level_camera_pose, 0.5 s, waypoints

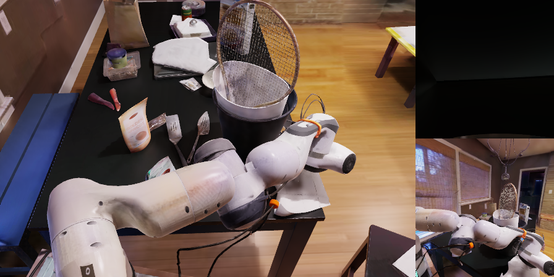R 314 887 915, -38 41 83, -91 -5 -40, 46. Camera 903, 0 71 70, 100 0 0
R578722479462541583409495460046

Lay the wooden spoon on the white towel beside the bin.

R580711476461541582409495459006
